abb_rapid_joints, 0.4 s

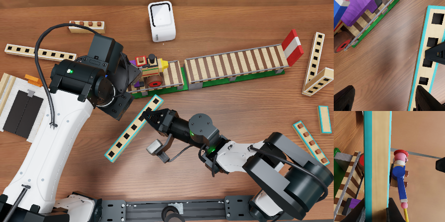R joints 44 98 24 63 -18 -98, 262 77 152, 46 88 -15, -1 17 99, 15. L joints -18 84 84 -78 2 16, 275 148 235, 20 -11 -97, -59 -81 -2, 56. Camera 22 33 910, 31 -2 -95, -3 -100 1
T_ROB_R: MoveAbsJ [44.2,97.8,23.7,62.9,-18.2,-97.8], vmax, fine, tool0;
T_ROB_R: g_MoveTo 15.3;
T_ROB_L: MoveAbsJ [-17.7,84.0,84.1,-77.8,2.0,16.4], vmax, fine, tool0;
T_ROB_L: g_MoveTo 56.3;

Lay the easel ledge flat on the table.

T_ROB_R: MoveAbsJ [44.3,99.1,23.6,64.4,-20.2,-100.0], vmax, fine, tool0;
T_ROB_R: g_MoveTo 0.0;
T_ROB_L: MoveAbsJ [-21.3,78.5,76.5,-80.7,7.1,15.1], vmax, fine, tool0;
T_ROB_L: g_MoveTo 57.7;
